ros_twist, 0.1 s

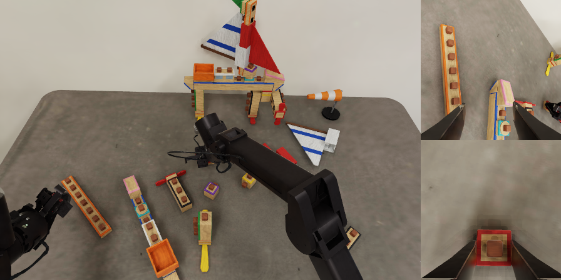R 523 7 20, 49 13 -86, 25 -97 0, 31. L 271 321 181, 78 -3 -62, 46 -65 61, 45. Camera 6 11 716, 65 0 -76, 2 -100 1

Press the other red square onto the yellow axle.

right_twist: {linear: {x: -0.002, y: 0.002, z: 0.016}, angular: {x: 0.00, y: 0.00, z: 0.00}}
right_gripper: {position: 0.000}
left_twist: {linear: {x: 0.000, y: 0.000, z: 0.000}, angular: {x: 0.00, y: 0.00, z: 0.00}}
left_gripper: {position: 0.046}
